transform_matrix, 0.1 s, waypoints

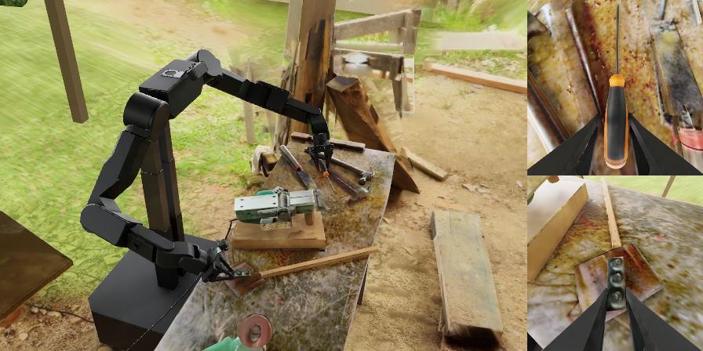R 363 -394 27, 69 38 -61, 49 -87 1, 25. L 485 335 17, 28 -42 -87, -83 -56 0, 41. Camera 862 -1469 1219, -28 78 -56, 94 34 0
right matrix: 0.526 0.491 0.694 0.363 0.306 -0.871 0.385 -0.394 0.793 0.010 -0.609 0.027; gripper: 0.025
left matrix: 0.481 -0.832 0.278 0.485 -0.720 -0.555 -0.416 0.335 0.501 0.000 -0.866 0.017; gripper: 0.041

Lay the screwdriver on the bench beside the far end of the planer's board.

right matrix: 0.521 0.491 0.698 0.363 0.305 -0.871 0.385 -0.395 0.797 0.012 -0.604 0.028; gripper: 0.000
left matrix: 0.477 -0.834 0.276 0.485 -0.724 -0.551 -0.414 0.335 0.498 -0.002 -0.867 0.017; gripper: 0.000
